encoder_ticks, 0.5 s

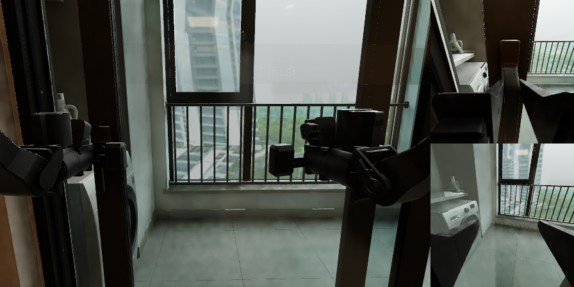R joints 20 85 36 48 5 0, 423 -186 231, 96 26 -3, 26 -96 0, 86. L joints -7 95 44 48 -8 0, 483 293 219, 100 2 -5, 2 -100 -1, 18. Camera -139 6 365, 98 -2 -20, -2 -100 0
2278,3020,2461,2591,2103,2049,86,1974,3131,2552,2593,1962,2048,18

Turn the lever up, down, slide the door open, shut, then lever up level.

2278,3020,2461,2591,2103,2049,86,1955,3136,2557,2594,1957,2025,2
